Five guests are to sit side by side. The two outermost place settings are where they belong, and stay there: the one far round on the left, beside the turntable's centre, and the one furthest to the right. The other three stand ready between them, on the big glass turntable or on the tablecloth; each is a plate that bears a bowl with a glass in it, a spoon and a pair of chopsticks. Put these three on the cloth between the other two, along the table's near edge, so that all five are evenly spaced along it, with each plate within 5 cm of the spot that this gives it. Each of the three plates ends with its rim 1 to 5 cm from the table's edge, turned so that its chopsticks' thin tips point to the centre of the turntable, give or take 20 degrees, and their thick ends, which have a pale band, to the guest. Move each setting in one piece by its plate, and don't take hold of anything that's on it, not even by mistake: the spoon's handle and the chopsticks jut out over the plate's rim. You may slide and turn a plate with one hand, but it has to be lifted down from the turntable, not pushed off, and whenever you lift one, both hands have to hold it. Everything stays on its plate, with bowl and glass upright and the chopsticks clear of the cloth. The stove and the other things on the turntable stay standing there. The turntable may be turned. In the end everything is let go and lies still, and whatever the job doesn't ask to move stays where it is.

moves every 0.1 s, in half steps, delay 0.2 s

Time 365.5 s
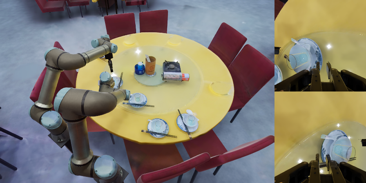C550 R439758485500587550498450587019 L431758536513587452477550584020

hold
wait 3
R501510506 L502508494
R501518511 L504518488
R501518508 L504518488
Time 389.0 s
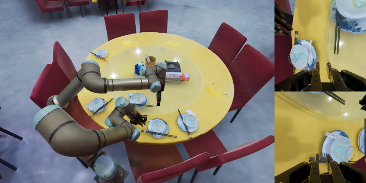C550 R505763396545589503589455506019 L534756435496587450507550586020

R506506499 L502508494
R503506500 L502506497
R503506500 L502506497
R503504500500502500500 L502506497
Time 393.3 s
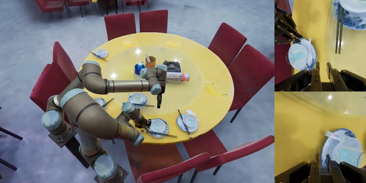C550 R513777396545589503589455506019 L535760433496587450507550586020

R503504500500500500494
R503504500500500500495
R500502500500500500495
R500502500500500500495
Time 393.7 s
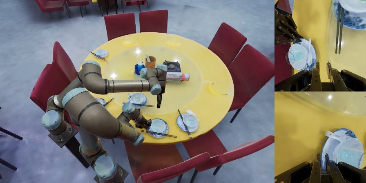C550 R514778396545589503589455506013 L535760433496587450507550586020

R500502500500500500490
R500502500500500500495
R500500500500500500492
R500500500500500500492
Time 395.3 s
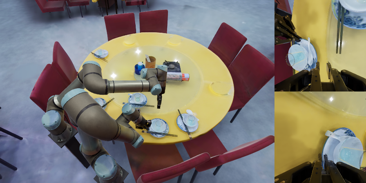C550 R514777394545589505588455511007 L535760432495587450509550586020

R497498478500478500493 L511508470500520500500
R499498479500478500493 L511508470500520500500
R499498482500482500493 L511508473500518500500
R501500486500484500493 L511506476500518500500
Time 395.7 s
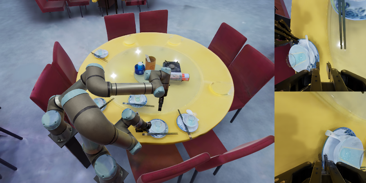C550 R513777390544589512586455524007 L537762427489586451518550584020

R500500487500488500493 L510506477500516500500
R501500488500488500493 L509506479500514500500
R501500493500492500493 L506504487501508498500
R499500494500494500493 L504502488501506498500
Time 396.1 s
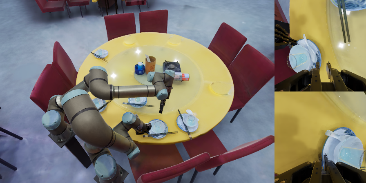C550 R513777387542589516583455533007 L539763422484586452527550582020

R499500494500494500493 L504502488500508500500
R501500493500492500493 L507498485500510500500
R501500493500492500493 L506502487500510500500
R499500494500494500493 L504504488501508498500
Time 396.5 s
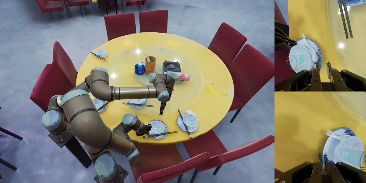C550 R513777386541589518582455536007 L539764420482586453531550581020

R499498494500496500493 L506502489500508500500
R501498496500496500493 L505502491500506500500
R501500496500496500493 L505500491500506500500
R501500496500496500493 L503502492
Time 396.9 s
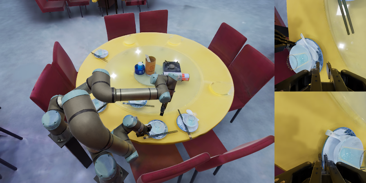C550 R513777385541589519580455539007 L540765418479587454535550579020

R500500497500496500493 L503500492500506500500
R498500496 L502502494
R500502497502496501493 L502500494
L502500494500504500500
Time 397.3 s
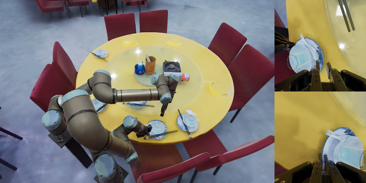C550 R514777384540589520579455541007 L541765417478586455537550578020

R500502497 L504500495
R500500497500498500493 L502502494
L502502494501504498500
R500500497500496500493 L503500492
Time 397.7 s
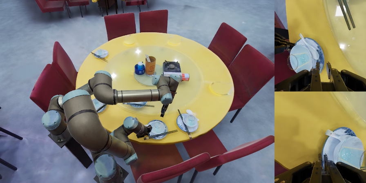C550 R513777384539589522579455542007 L541765416477586455539551577020

L504498495
R500500497 L504498495500502500500
R500502500
R500504500
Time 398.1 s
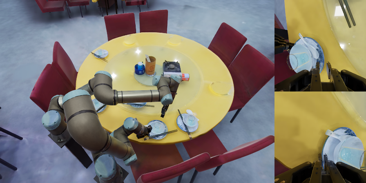C550 R514777383539589522578455544007 L541766415477587456541550577020

R500506500
R498504499
hold
hold
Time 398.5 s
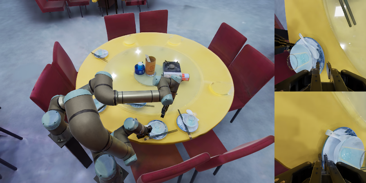C550 R514778383539589522578455543007 L542766415476587456541550576020

hold
L497508498
L497518495
L497516495
L498510496
L497512495
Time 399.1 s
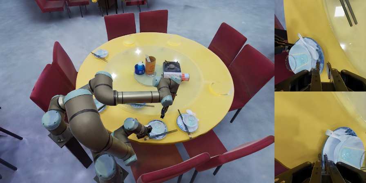C550 R514778383539589522578455543007 L541768414476586456541550576020

L495514493
L497512495
L497510495
L497512495
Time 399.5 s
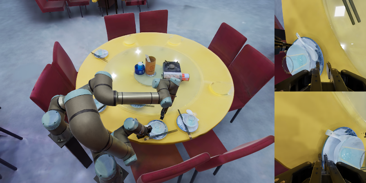C550 R514778383539589522578455543007 L540771413476587456541550576020

L498508493
L499506494
L498506493
L497508495
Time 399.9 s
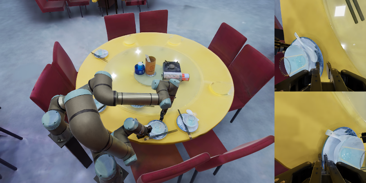C550 R514778383539589522578455543007 L540773412476587456541550576020

L497506495
L498504496
L498502496
L500502497
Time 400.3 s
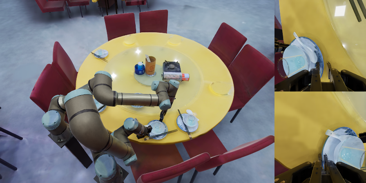C550 R514778383539589522578455543007 L539775412476587456541550576020

L500502497
L500502497
L498502496
L498502496
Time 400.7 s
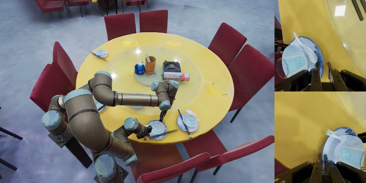C550 R514778383539589522578455543007 L539776411476587456541550576020

L498502496
hold
L500500497
L500500497
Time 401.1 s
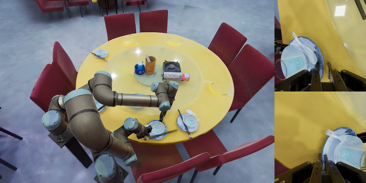C550 R514778383539589522578455543007 L539777411476587456541550576020

L498502496
L500500497500500500494
L498502496500500500494
L500500497500500500489
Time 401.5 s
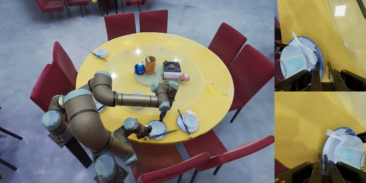C550 R514778383539589522578455543007 L539778410476587456541550576020

L498502499500500500494
L500498500500500500490
L502498501500500500494
L502498501500500500490
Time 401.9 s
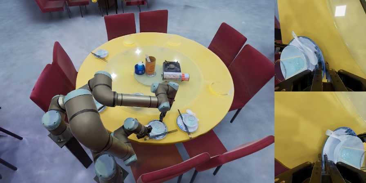C550 R514778383539589522578455543007 L538778410475586456541550576010

L502500501501500498491
L502500501500500497491
hold
hold
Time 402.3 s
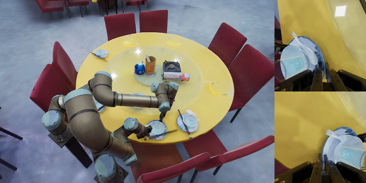C550 R514778383539589522578455543007 L538778410475586456541550576009

hold
hold
R498496499 L502494501
R498490499 L500488500
R500476500 L499474502
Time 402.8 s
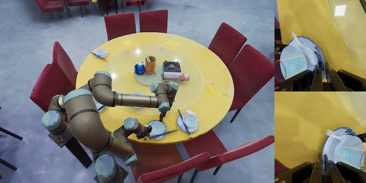C550 R514778383539589522578455543007 L538778410476587456541550576009

R502468501 L500460503
R502460501 L500452503
R503458502 L500452503
R503464502 L502460501
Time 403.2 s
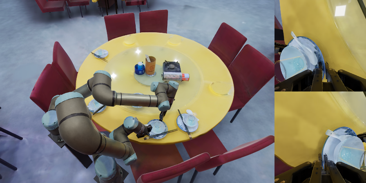C550 R513774383539590522578455544007 L538775410476586456541550576009

R503472502 L502468501
R502484501 L502482501
R502492501 L500488500
L500494500
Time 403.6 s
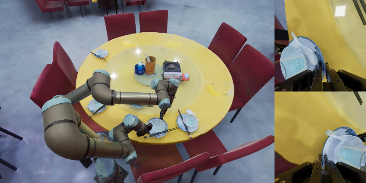C550 R514768383539590522578455544007 L538769410476587456541550576009

L502494501
L500494500
L500494500
hold
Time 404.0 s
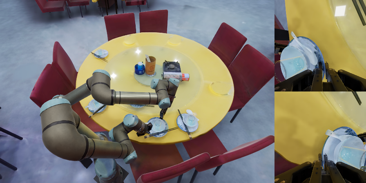C550 R514768383539589522578455544007 L538768410476587456542550576009

hold
R500494500500496497493 L496492502500496500491
R498492499 L492490504
R492488497501490498493 L481486505500488500491
R491488495502486501493 L475486506500486500491
R488488496500482500493 L470486509500482500491
R488490496500482500493 L471488508500482500491
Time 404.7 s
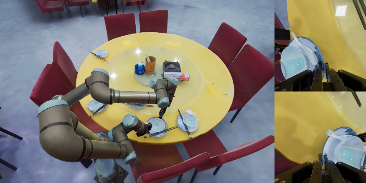C550 R513767383539589524576455547007 L536767410478587455538550578009

R491494498500488500493 L481492505500488500491
R492498497500488500493 L481494505498488499491
R492500497500486500493 L478496505498486499491
R488500496501482498493 L467498507498480499491
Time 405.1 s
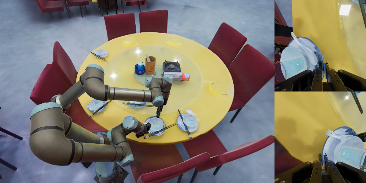C550 R511765382536589527571455554007 L532766412482587454531550581009

R488498496501482498493 L469496506500480500491
R488498496500482500493 L469496506500482500491
R490498497500482500493 L469496506500482500492
R490500497500482500493 L469496506500482500492
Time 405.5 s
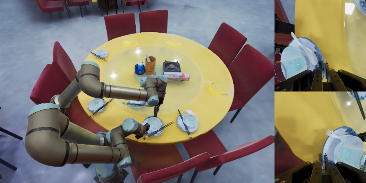C550 R509766381533589531565455561007 L526766413487587452522550584009

R490500497501482498493 L469496506500482500492
R490498497500482500493 L468496505500482500492
R490498497500482500493 L468496505498482499492
R490498497500482500493 L468496505498480499492
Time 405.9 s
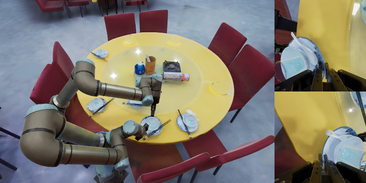C550 R507766380530589534558455568007 L521766414492587451513550586009

R491498498501482498493 L471496505498482499492
R488500499502482501493 L469496504500482500492
R490500500500482500493 L469498504501482498492
R491500498500480500493 L469496504501480498492
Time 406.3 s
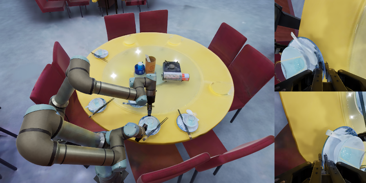C550 R505765380526589537550455574007 L515766414498586450503550586009

R491498498501482498493 L469496504501480498492
R491498498500482500493 L469496504500482500492
R490498500500482500493 L469496504500482500492
R492498501500480500493 L469498504498482499492
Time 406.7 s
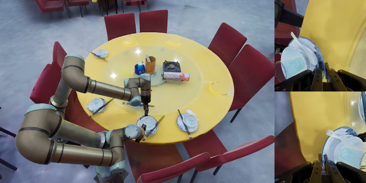C550 R503766379521589540541455579007 L509766415503587451493550587009

R493498499500482500493 L469496504498480499492
R492498501500482500493 L469498504498480499492
R492500501500482500493 L468498502500480500492
R492502501501480498493 L469500501501482498492
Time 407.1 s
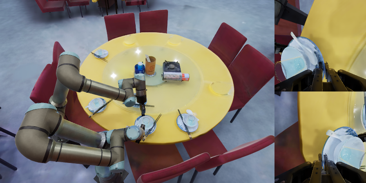C550 R502766379516589542532455583007 L503766415509587451483550585009

R493502502501482498493 L470500502501482498492
R493504502500482500493 L470502502500482500492
R493504502500482500493 L469504501500480500492
R493506502500480500493 L469506501500480500492
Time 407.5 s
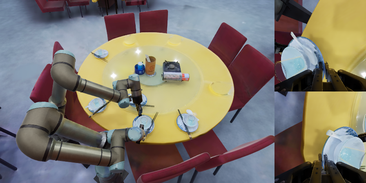C550 R500766379511589544522455586007 L498766415515587452474550583008

R493506502501482498493 L470506499501482498492
R493508502500482500493 L470506499500482500492
R492508504500482500493 L470506499500482500492
R492510504500482500493 L468508498500482500492
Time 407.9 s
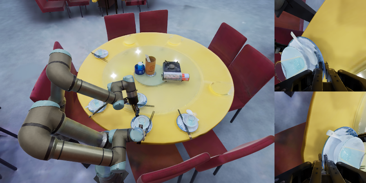C550 R499767380506589545512455588007 L492767415520587454464550579008

R492508504500482500493 L470508499501482498492
R494504501500488500493 L482504501501488498492
R496504502500490500493 L483504499500488500492
R496504502500490500493 L484504500500490500492
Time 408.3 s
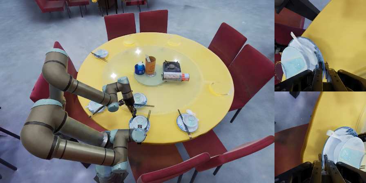C550 R497769380501589545502455589007 L487769415525587457456550575008

R495508503500486500493 L477506500500486500492
R495506503500486500493 L482506501500488500492
R498506503500490500493 L486504502500490500492
R499506502500494500493 L490506500501492498492
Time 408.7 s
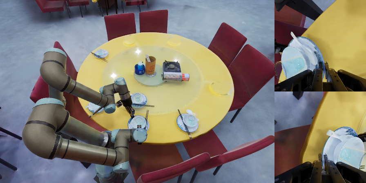C550 R496770381498589545496455589007 L483770414528587458451550571008

R499508502500494500493 L490508500501494498492
R497508500500494500493 L490510500501494498492
R496510502500494500493 L490508500500494500492
R499506502 L494506501
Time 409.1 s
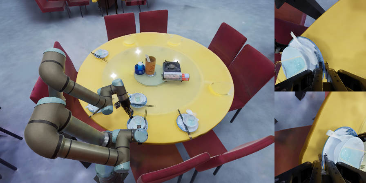C550 R496771381496589545492454589007 L481771414530587460448550569008

R499508502 L496506502
R500506500500498500493 L499506502
R500508500 L497510500
R500508500 L497510500
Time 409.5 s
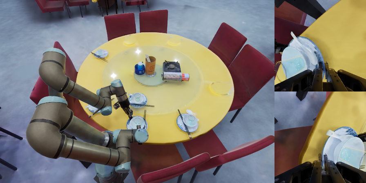C550 R495773381495589545491454589007 L480772414531587461446550568008

R500508500498498499493 L497510500500498500492
R500508500 L497508500
R499506502 L497508500
R499506502 L497506500
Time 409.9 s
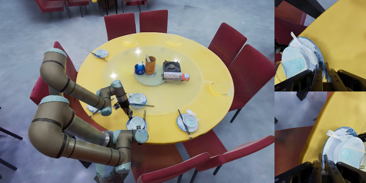C550 R495774381494589545490455588007 L480774414531587461446550568008

L497504500
R500504500 L497504500
R500504500 L499506502
R500506500 L500508500
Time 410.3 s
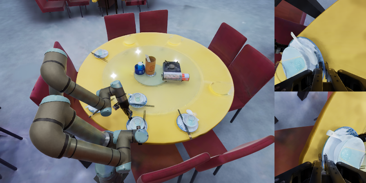C550 R495775381494589545489455589007 L480775414531587461446550567008

R500506500 L500508500
R500506500 L500506500
R500506500 L499506502
R500506500 L499506502
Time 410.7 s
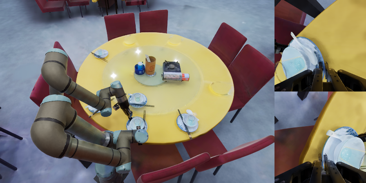C550 R495776381495589545489455589007 L480776414531587461446550567008

R500506500 L499508502
R500504500 L500506500
hold
hold
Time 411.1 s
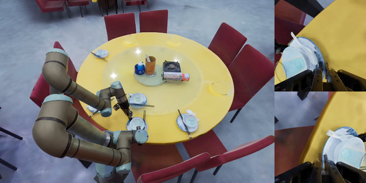C550 R495777381495589545489455589007 L480777414531587461446550567008

hold
hold
R498500499502498501514 L499502502500498500514
R498500499502498501506 L499500502500498500505
R498500499500500500513 L499500502500498500512
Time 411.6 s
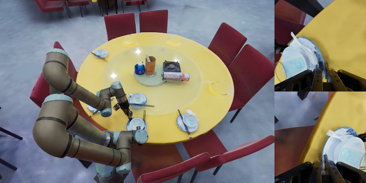C550 R495777381495589545489455589007 L480777414531587461446550567008

hold
R502488494500500500506 L496490505500500500506
R503478490 L493480509
R506458482 L486462517
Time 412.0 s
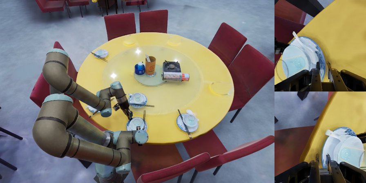C550 R495777381494589545489455588020 L479777414532587461445550567020

R506448482 L483452522
R510442490 L483452525
R511444499 L485460522
R510456510 L492474517500498500500
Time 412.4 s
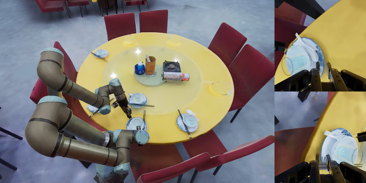C550 R495770378493589545489454588020 L477771417531587461445550567020

R509464515 L494482513500496500500
R508472519 L496490512
R511470519 L496490512500494500500
R508474516 L495490509
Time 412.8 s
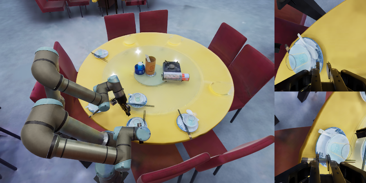C550 R497763380493589545489454588020 L475766420532587461444550566020

R508476519500496500500 L495492509500492500500
R507478521500494500500 L495494509502490501500
R509476525501490498500 L495496509502486501500
R509476525501490498500 L497496508502488501500
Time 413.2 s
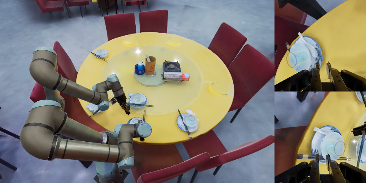C550 R498758383493589545488454588020 L475765421533587463442550564020

R510476526501490498500 L497496508500488500500
R509478527500490500500 L497496508501488498500
R509480525500492500500 L497496508501490498500
R509480525500490500500 L497498508500490500500
